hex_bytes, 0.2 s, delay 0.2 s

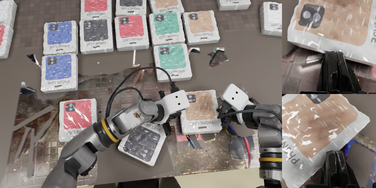R 230 641 204, -45 82 36, 63 0 78, 0. L 117 653 199, 70 68 21, 30 -2 -95, 0. Camera 680, 0 93 37, 100 0 0

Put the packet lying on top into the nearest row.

7BF81E8257FA7EE81CFFF7EC8008487F47F8813FFF
